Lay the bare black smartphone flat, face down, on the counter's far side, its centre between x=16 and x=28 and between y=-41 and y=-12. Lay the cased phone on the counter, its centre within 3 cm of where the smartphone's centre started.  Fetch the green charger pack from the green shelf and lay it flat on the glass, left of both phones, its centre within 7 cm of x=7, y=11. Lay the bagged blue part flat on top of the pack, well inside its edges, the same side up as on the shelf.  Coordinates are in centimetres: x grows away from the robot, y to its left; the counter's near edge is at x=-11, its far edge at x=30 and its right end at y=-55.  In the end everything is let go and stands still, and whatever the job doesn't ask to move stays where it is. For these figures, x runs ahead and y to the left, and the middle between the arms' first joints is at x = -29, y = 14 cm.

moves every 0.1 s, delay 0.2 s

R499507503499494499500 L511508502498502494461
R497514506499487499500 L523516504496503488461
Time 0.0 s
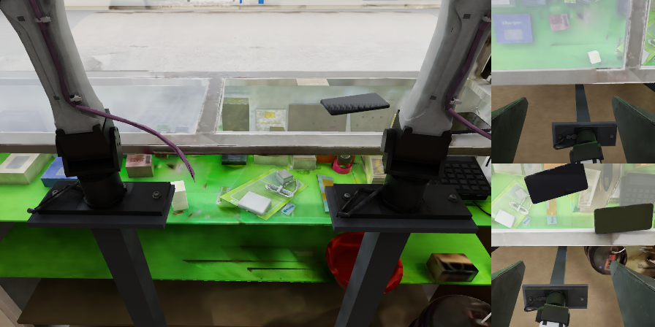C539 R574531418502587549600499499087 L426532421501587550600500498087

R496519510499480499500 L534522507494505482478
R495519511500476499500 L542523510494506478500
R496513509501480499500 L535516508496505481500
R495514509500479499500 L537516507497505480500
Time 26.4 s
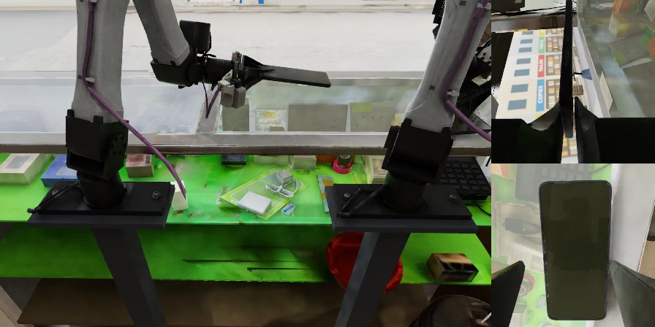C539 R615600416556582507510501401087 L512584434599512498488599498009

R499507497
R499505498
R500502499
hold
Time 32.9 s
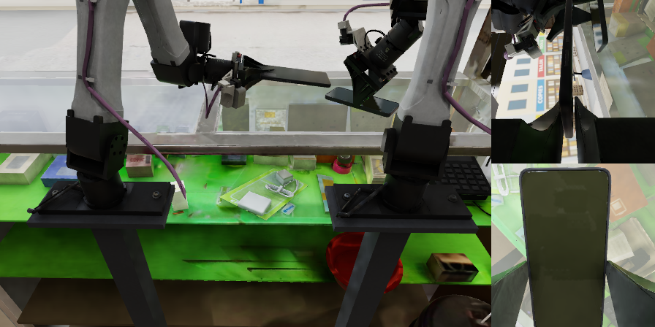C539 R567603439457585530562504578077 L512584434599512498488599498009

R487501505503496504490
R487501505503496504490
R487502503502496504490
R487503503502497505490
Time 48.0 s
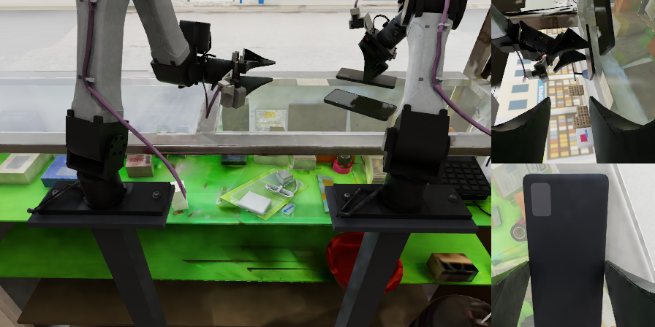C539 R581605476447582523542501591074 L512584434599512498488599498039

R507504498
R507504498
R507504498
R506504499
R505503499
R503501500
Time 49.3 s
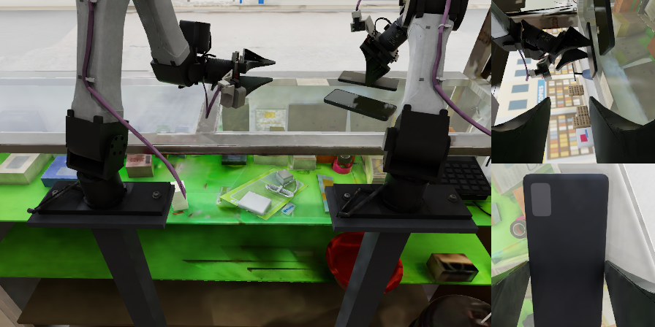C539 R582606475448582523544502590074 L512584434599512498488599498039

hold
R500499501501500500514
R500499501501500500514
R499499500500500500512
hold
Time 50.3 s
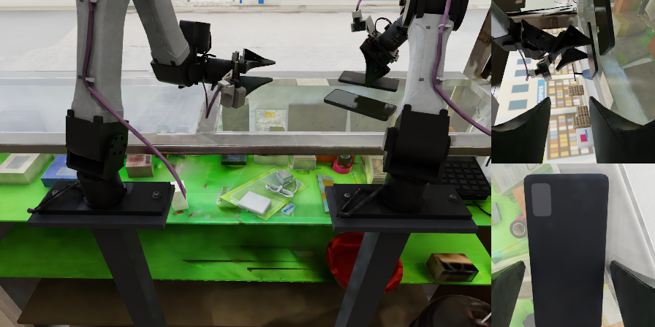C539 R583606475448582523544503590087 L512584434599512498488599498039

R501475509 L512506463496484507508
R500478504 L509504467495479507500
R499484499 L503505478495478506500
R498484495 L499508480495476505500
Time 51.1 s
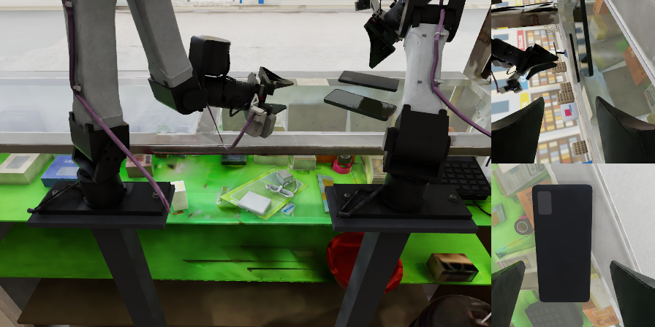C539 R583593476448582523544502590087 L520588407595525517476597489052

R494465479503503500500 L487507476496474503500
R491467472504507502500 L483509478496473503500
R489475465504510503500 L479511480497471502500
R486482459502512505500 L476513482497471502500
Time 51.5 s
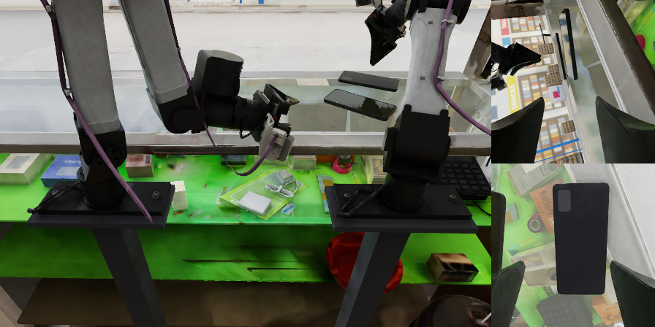C539 R581587471449582526546501589087 L522591393591530530474595484052

R484485456502513507500 L473519489497470503500
R482486454502514508500 L470526496497470504500
R482488456501514508500 L469531499497472505500
R481488456501514508500 L469532501498473504500
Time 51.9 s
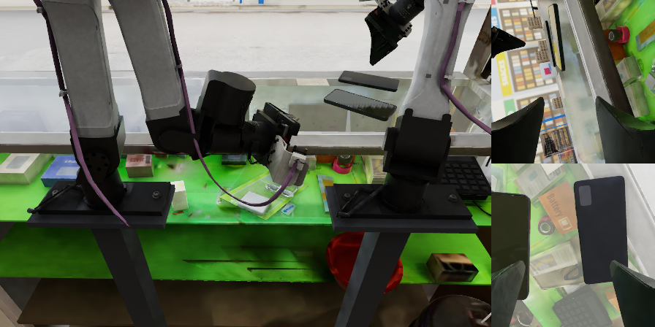C539 R578584458451579536557498582087 L519596383582535545473593477052

R481490456502515508500 L471532502499473503500
R482491457501514508500 L475529502500474502500
R484491460501513508500 L478528502501475499500
R485493464501512507500 L479528502501475497500
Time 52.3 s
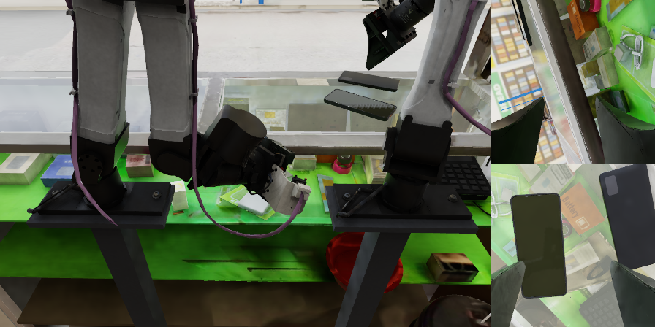C539 R573582447453576545567498574087 L511607381569543558468590471052

R485496465501512507500 L477531502502476498500
R489497475500508505500 L479531502503478496500
R493499485499505504500 L481532502504480493500
R496501493499502503500 L481534501505481494500
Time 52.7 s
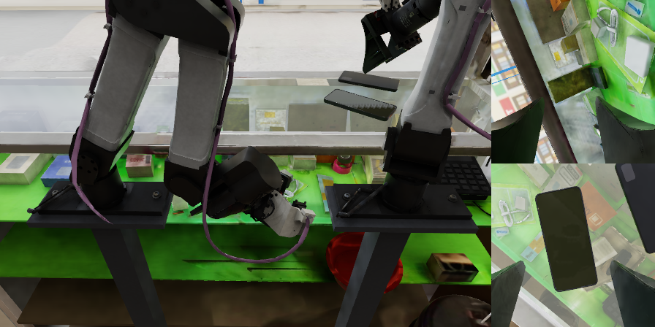C539 R569579436456572553576500564087 L505621379553546571469589466052

R497502493 L485521502505485495500
R497502494 L490520504505486492500
R497502494 L493525505507485492500
R497500496 L489535505508485495500
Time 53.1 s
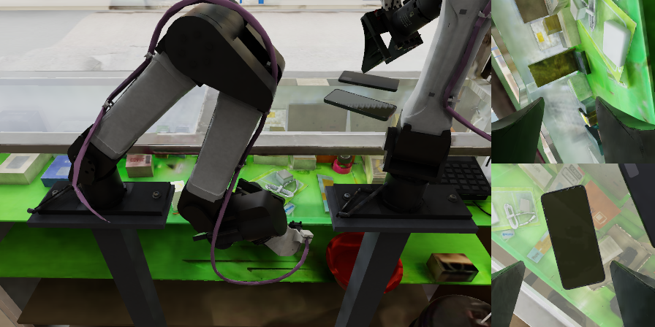C539 R569579435456572553578502563087 L501631379543544579473590465052

R499498498 L500531507507484493500
R499498499 L511523509506484490500
L517516510505485489500
L513512512504486490500
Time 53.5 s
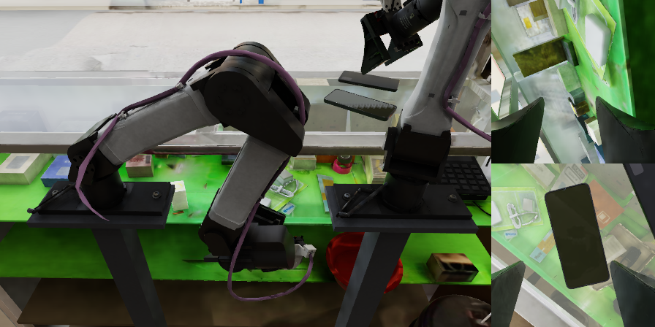C539 R568579434455572553578502563087 L502644379533541585475591466052

L504507512504489493500
L502505512504491494500
L501504511505493496500
L501504512505494497500
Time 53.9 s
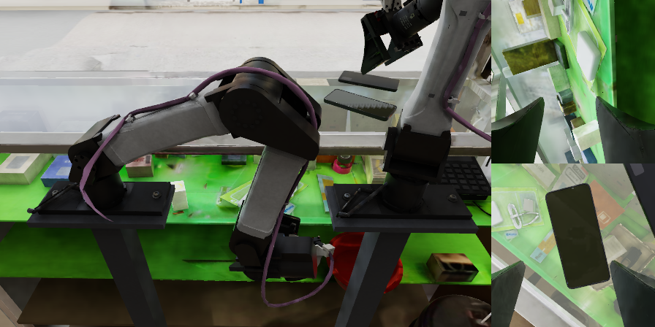C539 R568579434455572553578503563087 L507648380527539588484592464052

L500503511505494498500
L500502511505494499500
L501502510504494498500
L500502511504494498500
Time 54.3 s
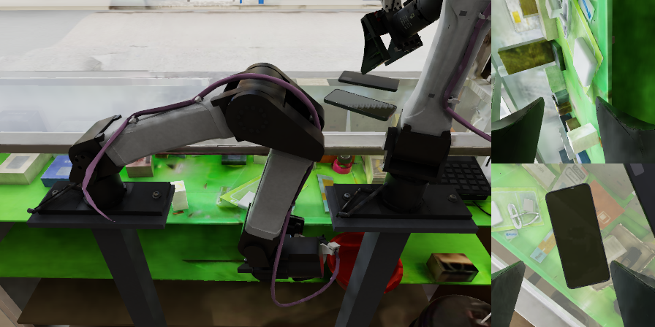C539 R568579434455572553578503563087 L509651382525538589487592464052

L498502510504495498500
L496501509504496499500
L494500508505496499500
L495499507505496499500
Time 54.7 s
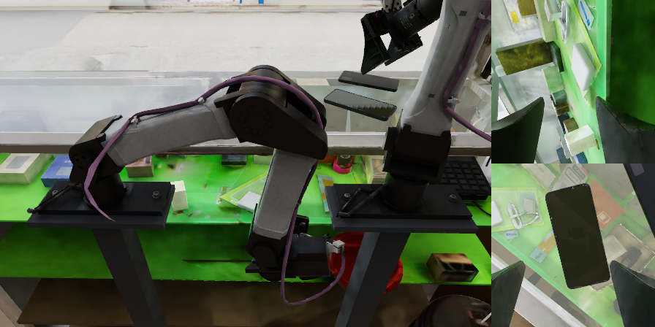C539 R568579434455572553578503563087 L511652383523538589488592463052

L495499507504497499500
L494498507504497499500
L493498508504497499500
L493498507504497500500
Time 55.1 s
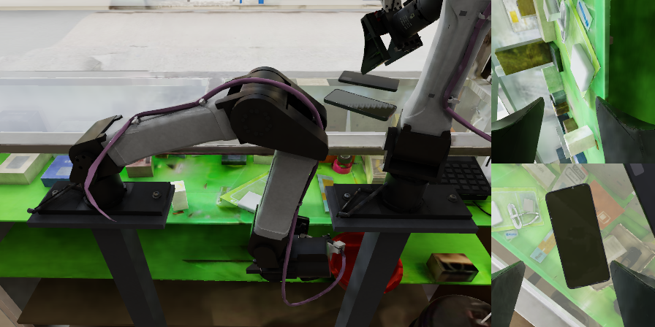C539 R568579434455572553578503563087 L511652383523538590489593464052

L495498504503498500500
L498498502
hold
hold
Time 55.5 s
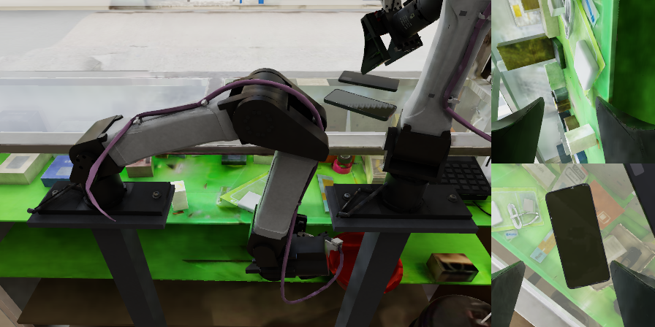C539 R568579434455572553578503563087 L510652384521535591490594467052

hold
hold
L500515503503499500535
L499529505507498499535
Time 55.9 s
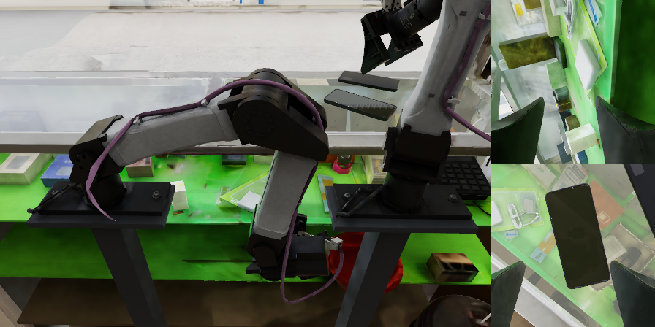C539 R568579434455572553578503563087 L510651384521534592490594467052

L499539508510498498520
L498538509512498499500
L500521507510499501500
L501514505509499503500
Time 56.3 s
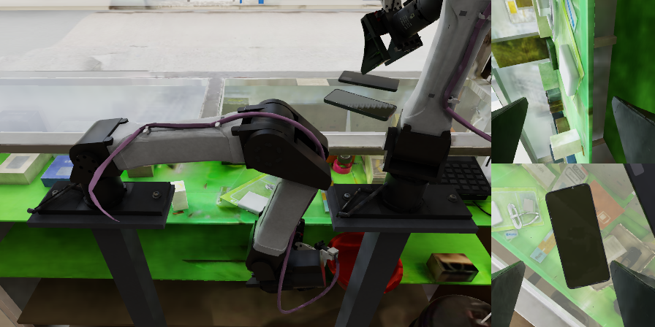C539 R568579434455572553578503563087 L509665387520527594496596474087

L504512504508499501500
L504509503506499501500
L500503502504500504500
L502498514502500503500
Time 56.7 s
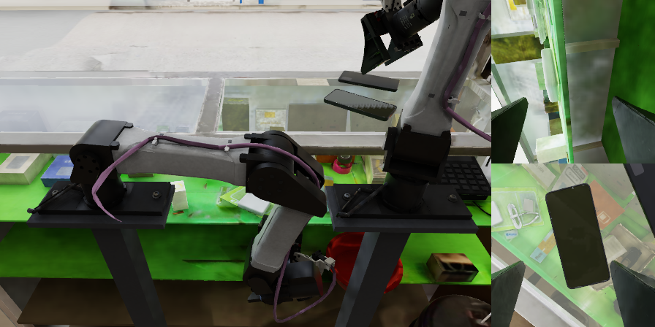C539 R568579434455572553578503563087 L509671388519519596497598481087

L505497527501499501500
L499500539501498509500
L496506542500500516500
L501508536499503515500
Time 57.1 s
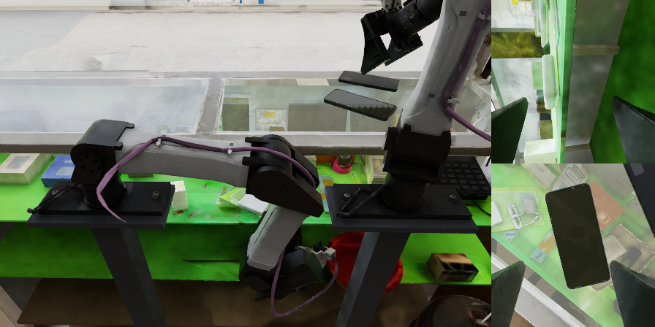C539 R568579434455572553578503563087 L509670396515515598508598484087

L508518522498505513500
L511528510498507510500
L511523501498507507500
L508513499498506505500
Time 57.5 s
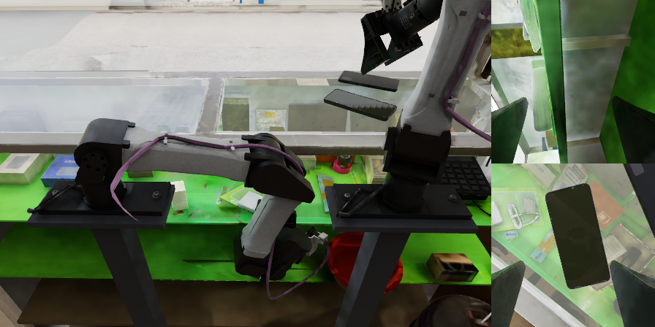C539 R568579434455572553578503563087 L508675405511516598500599484087

L507508499497506503500
L508508499497506502500
L505508494496506501500
L501508489496506501500
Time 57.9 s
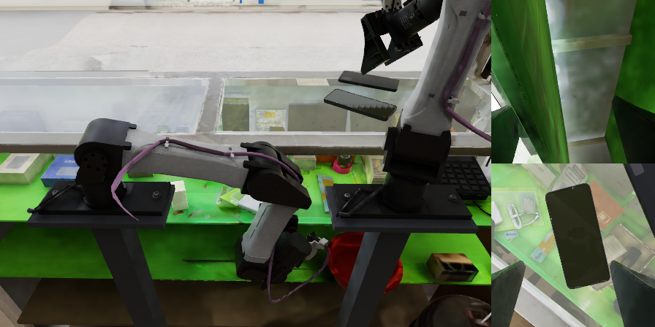C539 R568579434455572553578503563087 L507676405510514598497599486087

L496508482496506501500
L490508476496506499500
L488507471496506498500
L488507471496505496500
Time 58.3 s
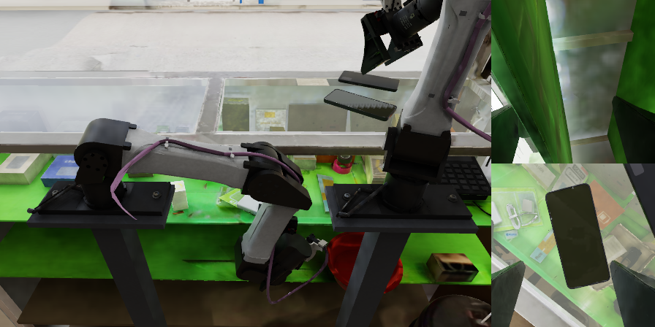C539 R568579434455572553578503563087 L506676404509514599494599486087

L490507472495505493500
L493507472495505490500
L496507475494504488500
L500507478493503486500
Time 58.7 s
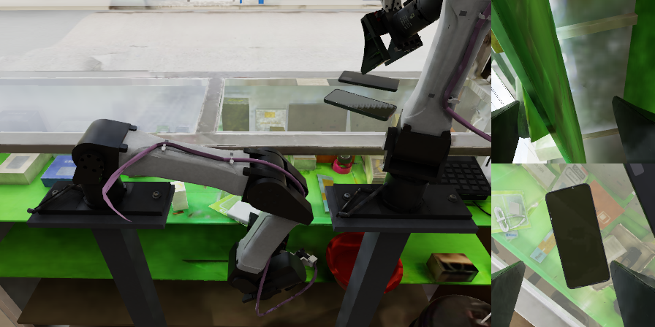C539 R568579434455572553578503563087 L498676395510512599484598489087

L506507485492503484500
L510507490492502483500
L508494495493504488500
L505482497495507492500
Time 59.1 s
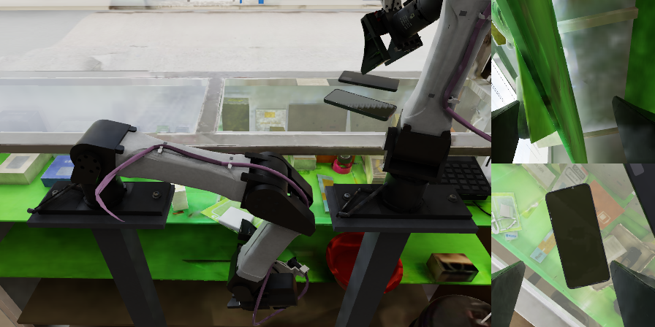C539 R568579434455572553578503563087 L495676391512511599489599490087

L502471498498509499500
L500462499502509509500
L503470499503507513500
L506481498502505513500
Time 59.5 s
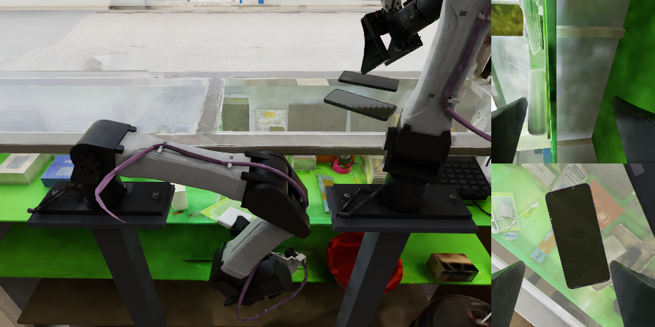C539 R568579434455572553578503563087 L494670391519512597508599486087

L512489497501504508500
L512491497500503503500
L512491497500503501500
L512492497
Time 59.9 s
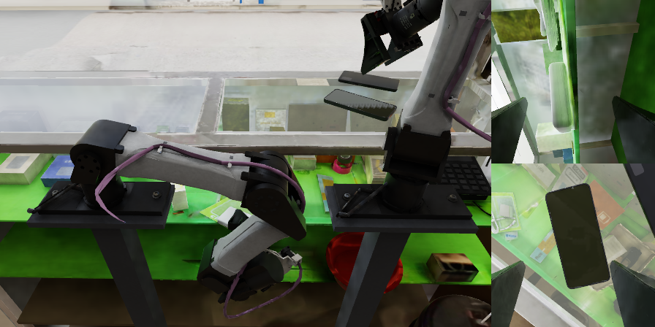C539 R568579434455572553578503563087 L492668392520512597496599489087

L511493497
L508495497
L505497497
L502499498
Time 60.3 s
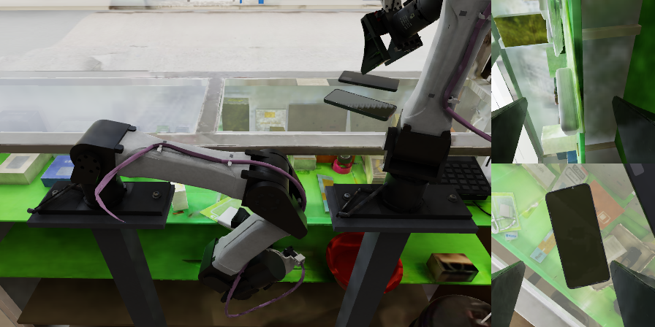C539 R568579434455572553578503563087 L495666391521512597495599489087

hold
hold
hold
L500500500500500500460
L500500500500500500460
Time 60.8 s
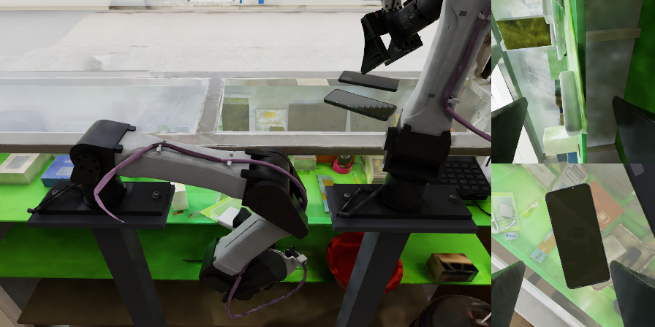C539 R568579434455572553578503563087 L495665391522512597495599489087

L500500500500500500460
L500500500500500500460
L500500500500500500460
L500500500500500500480
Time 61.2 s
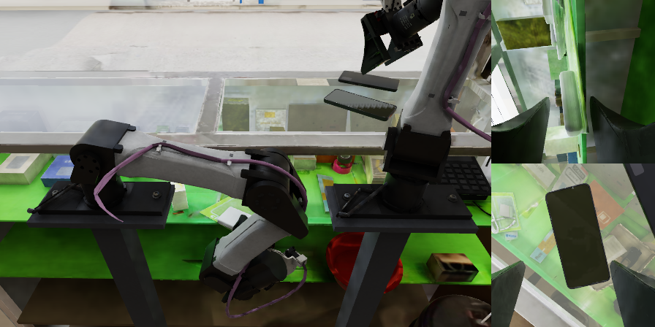C539 R568579434455572553578503563087 L495665391522512597495599489020

L499503500499501500486
L499504500499501500486
L499504500499501500486
L499492498
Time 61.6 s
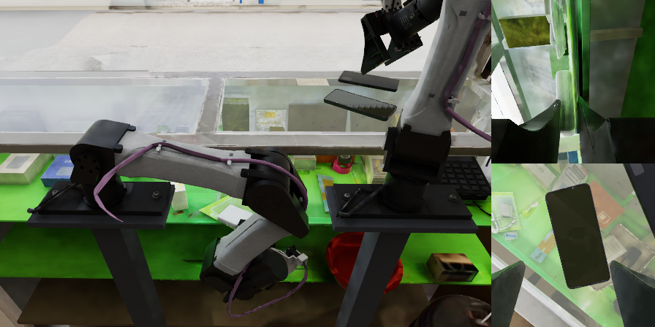C539 R568579434455572553578503563087 L495665391521511597496599490015

L499481497
L501471495
L504466494499499497490
L505474495500498495490
L504484497501497491490
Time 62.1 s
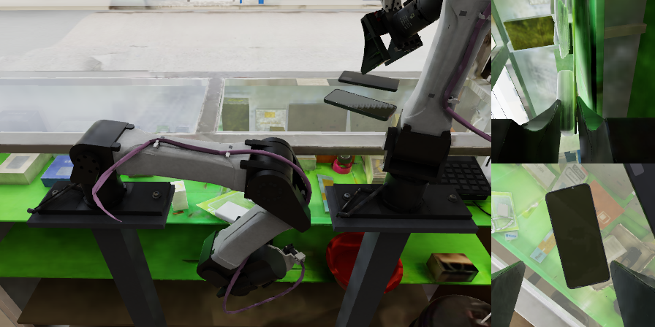C539 R568579434455572553578503563087 L494658390523515596488598487014

L501492500502497493490
L497493501503497497490
L497492501504497498490
L497492501504497498490
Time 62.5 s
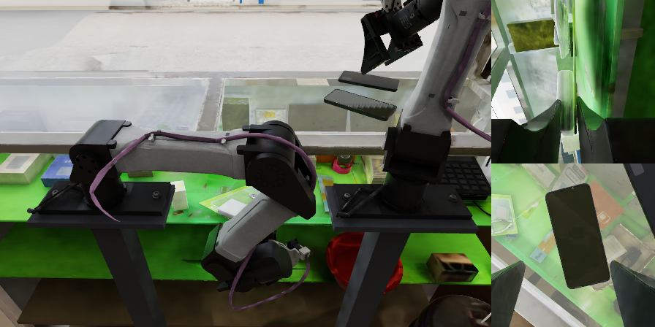C539 R568579434455572553578503563087 L496656389524517596494599485014

L497492501504497499490
L497492501504498499490
L498493501503498499490
L499496500503499501490
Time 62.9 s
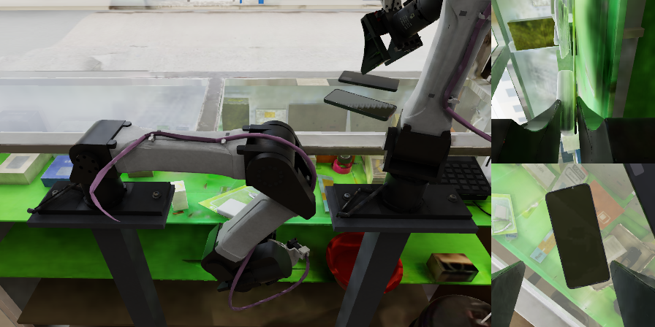C539 R568579434455572553578503563087 L496656389523515596496599486014

L499498500
hold
hold
hold
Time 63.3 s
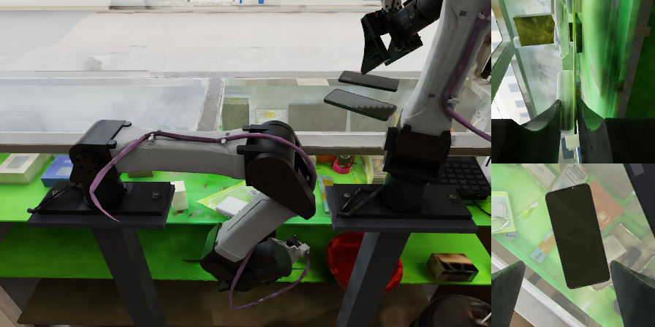C539 R568579434455572553578503563087 L495654389522512597496599489014

hold
hold
hold
hold
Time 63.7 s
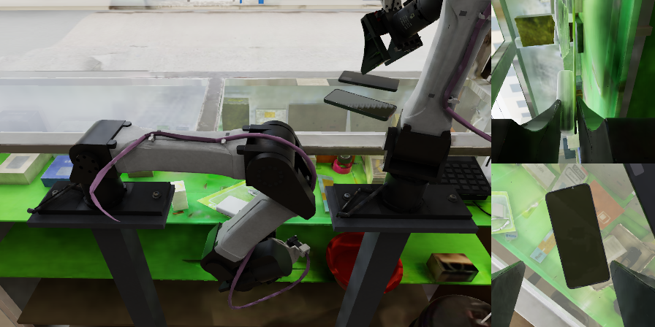C539 R568579434455572553578503563087 L495654389522512597496599489014

L499502500
L499502500
L500492493497504502490
L501482485495507504490
L505468474491511502490
L512460466487512496490
L511458461484512493490
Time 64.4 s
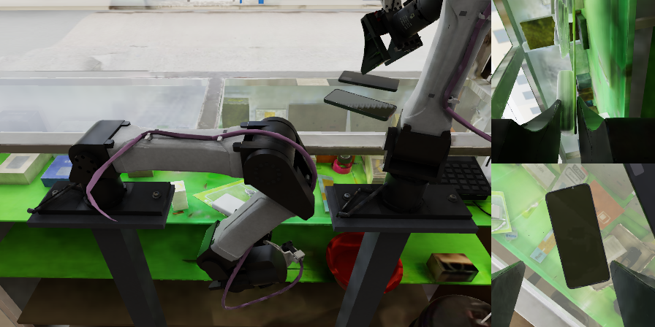C539 R568579434455572553578503563087 L493649385526516595479597489014

L507461460482510492490
L502463459481509492490
L498464459481508493490
L494464459481507494490
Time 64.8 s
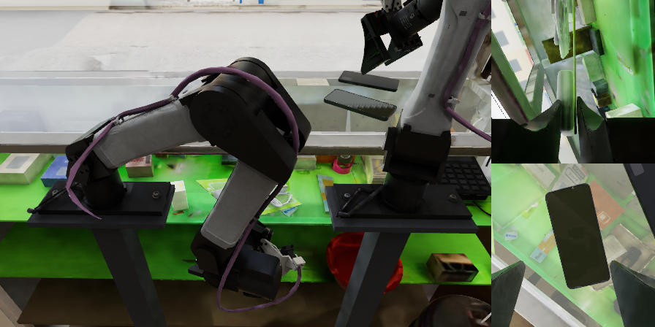C539 R568579434455572553578503563087 L495632372540527588471594484014

L490464461481506496490
L487463464482505497490
L484462468483505498490
L483459474485504498490
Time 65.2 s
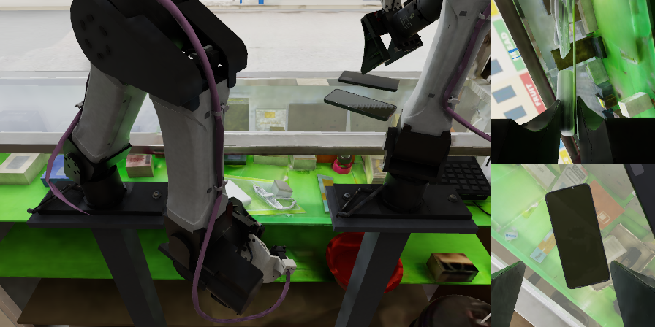C539 R568579434455572553578503563087 L492616360549538578465591477014

L483457478487504499490
L487453484490503497490
L492451486491502495490
L501449492493499492490
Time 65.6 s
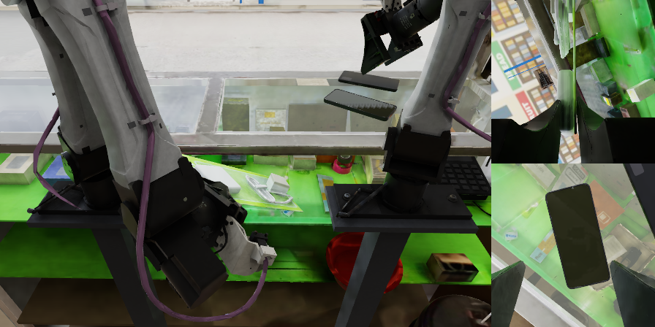C539 R568579434455572553578503563087 L486599354554545571460588475014

L507447498494497490490
L516458511497492490490
L523468521499487490490
L520477523502488494490
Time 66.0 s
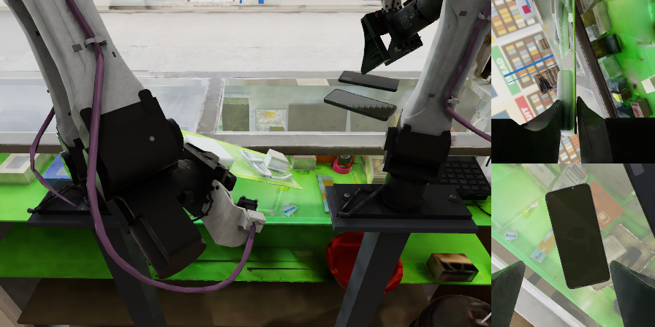C539 R568579434455572553578503563087 L486583353556544570466589471014

L520483527504487497490
L522487532504485497490
L519489527504488498490
L516492530506488501490
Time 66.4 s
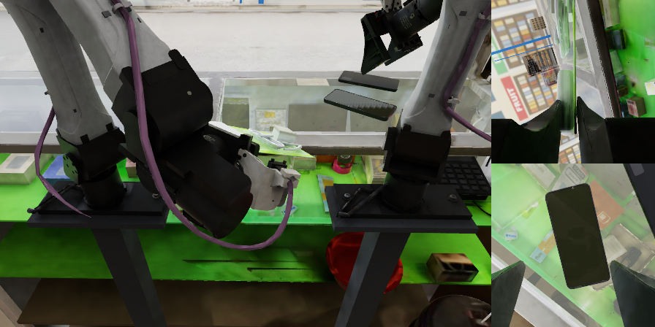C539 R568579434455572553578503563087 L492580362546541579478591465014

L517494534505486502490
L515494531504487502490
L514494533504488502490
L515496536503487501490
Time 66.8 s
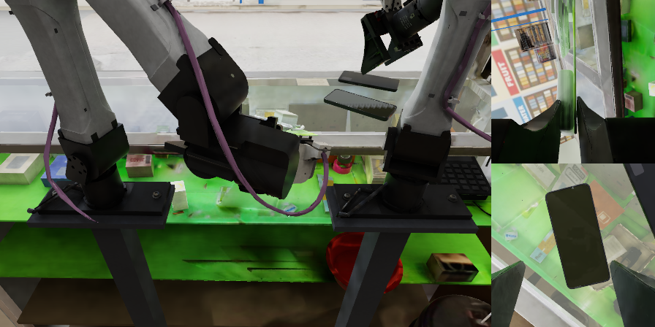C539 R568579434455572553578503563087 L497580372533539586482592465014

L514496537503487502490
L513498538503487503490
L514499540503487502490
L514499539503487502490
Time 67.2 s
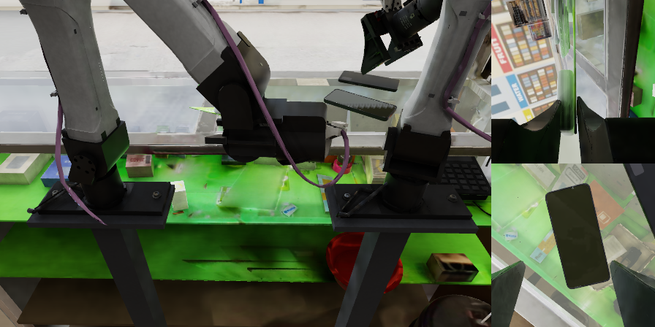C539 R568579434455572553578503563087 L500582383521538590488592464014

L513499540503488502490
L514500542502488502490
L513500541502488502490
L512501542502488501490
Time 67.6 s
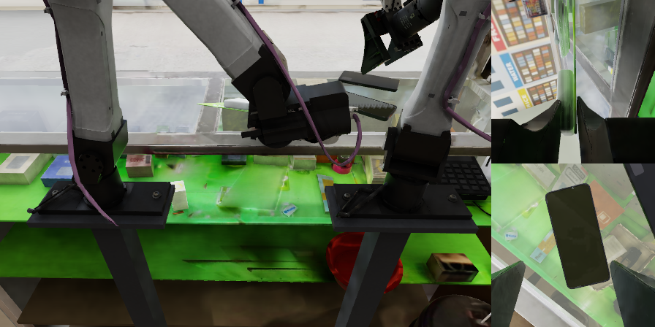C539 R568579434455572553578503563087 L505584395507537593494593463014

L513502543502489500490
L512501542502489500490
L510503542501490500490
L510505543501490499490
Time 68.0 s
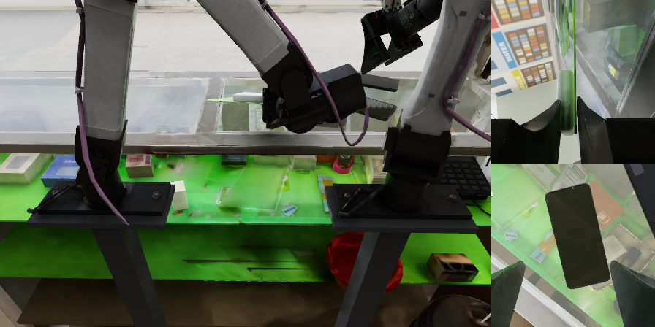C539 R568579434455572553578503563087 L508586408496536593498593464014

L507504537501492499490
L505506533501494500490
L505509531500495500490
L504510523497496500514
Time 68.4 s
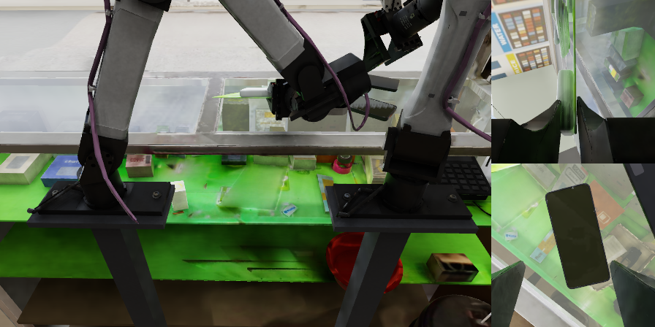C539 R568579434455572553578503563087 L510589419488535593503594465014

L502511515494498500514
L503513508491499498517
L504518506489500497506
L504522505489499495510
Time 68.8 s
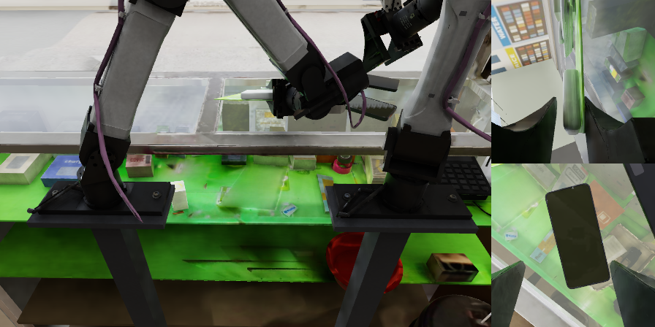C539 R568579434455572553578503563087 L510591423485536592501593464027

L504522505489499495507
L504520505490499494500
L504514505492498494500
L504513505493498495506
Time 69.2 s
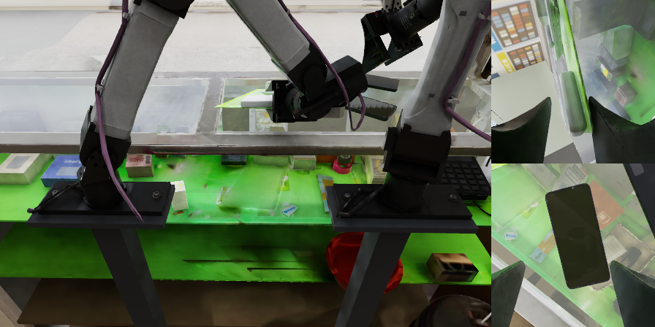C539 R568579434455572553578502563087 L510596423485544588501590455038

L504514505493498495506
L503515505493498496500
L502515505492498496500
L503512505493498496500
